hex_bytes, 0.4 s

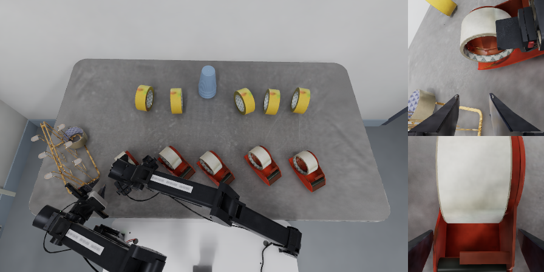R -249 862 240, -32 88 35, 72 -2 70, 80. L -357 806 184, 14 52 84, 52 69 -51, 28. Camera 907, 1 91 42, 100 -1 0

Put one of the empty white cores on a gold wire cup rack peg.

7988087FA7F79CD816126800800800800800800AF3
